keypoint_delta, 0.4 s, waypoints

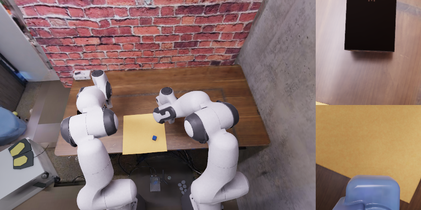R 21 1157 635, -3 100 -1, -45 0 89, 53. L -373 1092 727, 0 100 0, -30 0 95, 76. Camera 1238, -2 85 53, 100 3 0

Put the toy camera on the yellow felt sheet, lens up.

R404518461504500509511500498 L500500500499500504502500495
